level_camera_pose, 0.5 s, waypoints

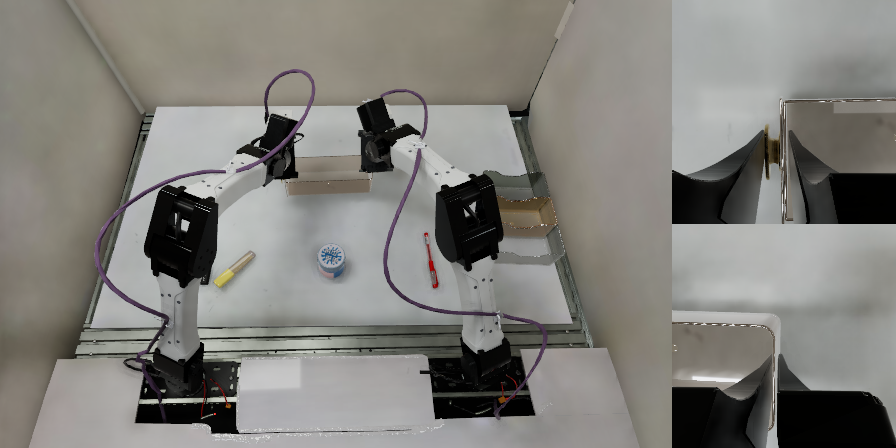R 89 849 669, -8 81 58, 100 5 6, 2. L -138 847 661, -1 71 70, 100 -1 3, 16. Camera 929, 0 86 50, 100 0 0
R522712417492581558600505506002 L466712415499571570600499503016

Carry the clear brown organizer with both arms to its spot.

R523719417495582557600503504000 L466718416499573569600501500000
